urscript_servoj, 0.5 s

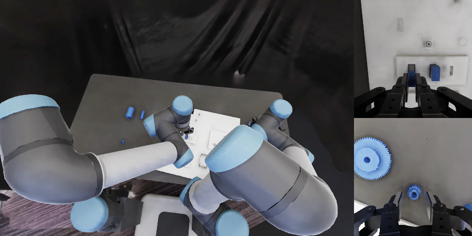R joints -219 -81 128 -137 -90 35, 421 -414 51, 0 0 -100, -96 -29 0, 31. L joints -233 -79 122 -133 -90 -45, 391 -40 62, 0 0 -100, -13 -99 0, 9. Camera 40 -42 951, 44 3 -90, 10 -100 2
servoj([-3.8161, -1.4207, 2.2371, -2.3871, -1.5719, 0.6029]) # right
rq_move(162) # right
servoj([-4.0633, -1.3710, 2.1306, -2.3284, -1.5634, -0.7882]) # left
rq_move(228) # left

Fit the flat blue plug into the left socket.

rq_move(163) # right
servoj([-4.0602, -1.3471, 2.1375, -2.3567, -1.5636, -0.7850]) # left
rq_move(255) # left
